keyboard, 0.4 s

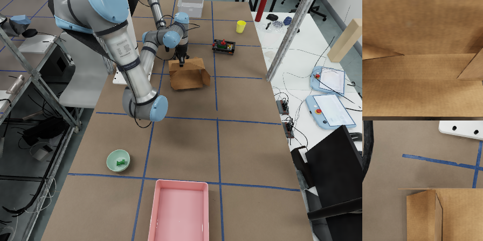R -1 824 1004, -1 100 4, -9 -4 100, 4. L 2 993 1183, 5 84 -53, -100 0 -10, 0. Camera 1010, 0 82 57, 100 0 0

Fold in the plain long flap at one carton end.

R> x4 L> r3 s2 i1
